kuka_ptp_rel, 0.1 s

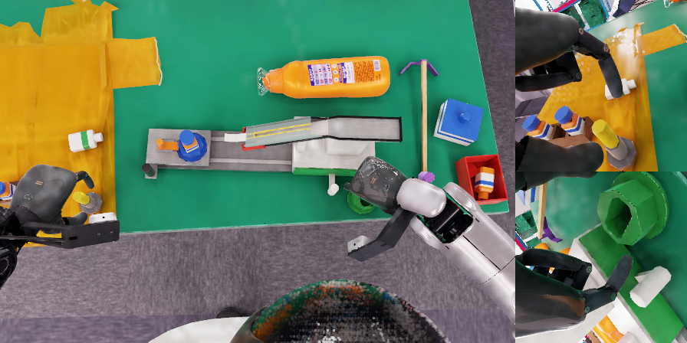R joints -20 -37 47 -97 79 26 -21, 329 -223 34, 19 -9 -98, 54 84 2, 75, tips 25 97 144, 37 149 158, 23 95 76, -2 102 77, -25 106 74. L joints 12 50 -5 -116 -34 -29 5, 308 335 133, 6 -16 -99, -98 16 -9, 46, tips 48 -118 122, 49 -138 149, 20 -97 66, 0 -104 68, -17 -108 66. Camera 145 9 985, 24 0 -97, -1 -100 0

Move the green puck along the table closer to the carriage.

R: PTP_REL {A1 -1.35, A2 -0.72, A3 2.50, A4 0.93, A5 -1.56, A6 -1.12, A7 1.50}
R: GRIP(72.6)
L: GRIP(49.8)
